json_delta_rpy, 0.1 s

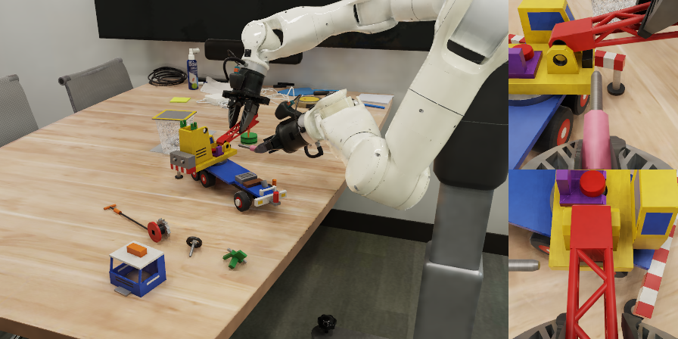R 556 -162 114, 11 47 -87, 97 -25 -1, 24. L 467 -92 87, 84 -22 -50, -26 -97 -1, 14. Camera 47 1043 529, 33 -86 -38, -93 -36 -1

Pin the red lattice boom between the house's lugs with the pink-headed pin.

{"right": {"position": {"x": 0.0, "y": 0.1, "z": -2.4}, "grip": 0.14}, "left": {"grip": 0.00}}
